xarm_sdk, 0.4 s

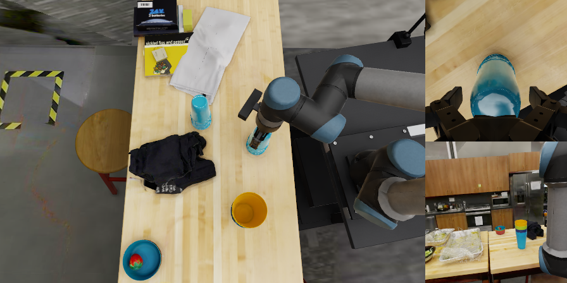R 380 -169 140, 0 0 -100, -68 -74 0, 85. Camera 591 101 1026, -5 -29 -96, -98 18 0
arm.set_servo_cartesian([379.7, -168.7, 140.2, -180.0, 0.2, -42.7])
arm.set_gripper_position(848)

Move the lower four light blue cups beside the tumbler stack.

arm.set_servo_cartesian([380.0, -168.8, 169.5, -180.0, 0.2, -42.7])
arm.set_gripper_position(849)
